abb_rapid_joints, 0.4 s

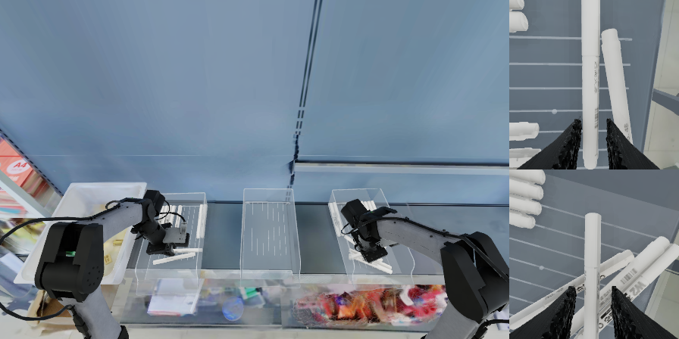R joints 23 105 64 -50 20 95, 305 -333 36, 11 -33 -94, -95 -31 -1, 34. L joints -4 109 67 -51 14 82, 308 335 20, -8 -25 -97, -99 -5 9, 25. Camera -67 38 890, 65 1 -76, 1 -100 -1
T_ROB_R: MoveAbsJ [23.1,105.3,64.4,-50.3,19.9,94.9], vmax, fine, tool0;
T_ROB_R: g_MoveTo 33.8;
T_ROB_L: MoveAbsJ [-4.2,108.8,66.8,-51.1,14.4,82.1], vmax, fine, tool0;
T_ROB_L: g_MoveTo 25.3;

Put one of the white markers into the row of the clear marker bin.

T_ROB_R: MoveAbsJ [23.0,105.2,64.2,-50.3,19.5,94.7], vmax, fine, tool0;
T_ROB_R: g_MoveTo 34.8;
T_ROB_L: MoveAbsJ [-4.3,108.7,67.0,-50.9,14.3,82.1], vmax, fine, tool0;
T_ROB_L: g_MoveTo 26.2;
